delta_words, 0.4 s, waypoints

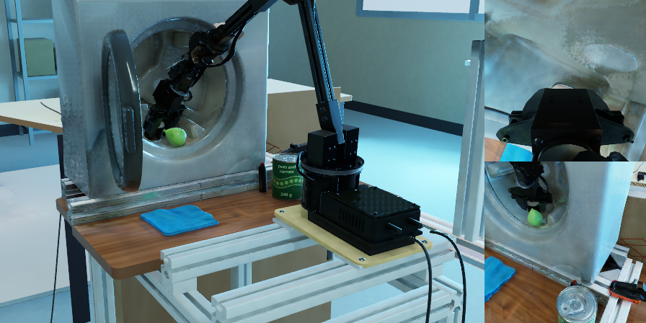R -171 257 1146, -51 83 22, 54 11 83, 35. Camera 392, 0 27 96, 100 0 0

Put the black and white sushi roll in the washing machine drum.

R down 1 away 1 tipaway 0 close 35
